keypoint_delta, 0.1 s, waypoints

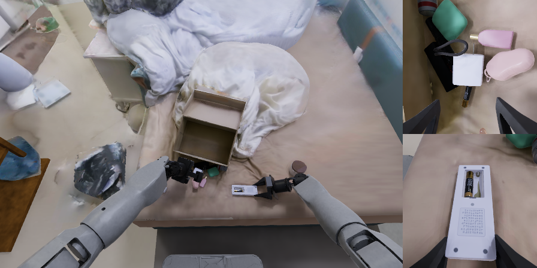R 269 961 287, -85 53 -1, -2 -1 100, 46. L -50 899 360, 39 88 27, -32 41 -85, 57. Base. Camera 976, 0 84 54, 100 0 0

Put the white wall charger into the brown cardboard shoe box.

R500500500500500513500500487 L487514507492503501497498507 B500500501
